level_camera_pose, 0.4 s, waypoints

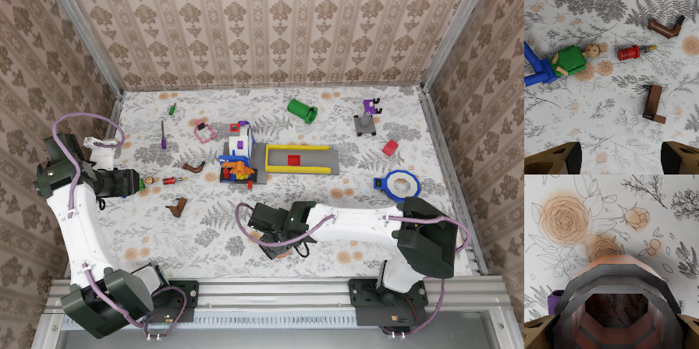R 18 887 293, -15 96 22, 77 -3 64, 64. L -372 730 391, 9 87 48, 99 -11 1, 47. Camera 948, -3 87 49, 100 3 0
R505722323485596522577497564064 L407683348509587548599489501047

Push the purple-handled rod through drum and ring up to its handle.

R505716324485596522577497564023 L407683348509588547599489501047
